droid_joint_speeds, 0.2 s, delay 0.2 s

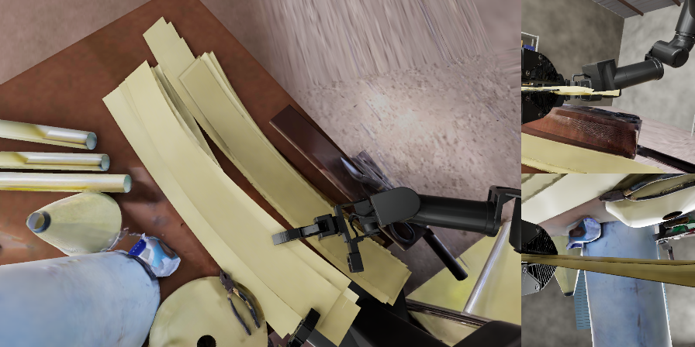R joints -18 -17 57 -74 70 -26 -16, 337 184 166, 29 95 -8, 15 4 99, 7. L joints 47 52 2 -98 -89 -44 59, 141 203 203, 39 -92 -2, -14 -3 -99, 6. Camera 365 220 970, 18 -11 -98, -51 -86 0

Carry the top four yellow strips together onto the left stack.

[-0.16, 0.27, 0.03, 0.28, -0.04, -0.03, 0.13, 1.00, -0.05, 0.15, 0.06, 0.18, 0.12, -0.17, 0.08, 1.00]
